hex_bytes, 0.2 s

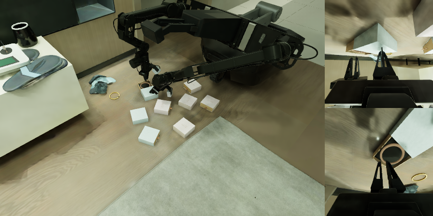R -114 885 1118, 1 100 2, -48 2 -88, 14. L -80 897 998, -61 77 20, -30 1 -95, 0. Camera 948, 0 73 69, 100 0 0

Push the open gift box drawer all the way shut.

72A82481C7169B3B62DDD800800800800800800FFF
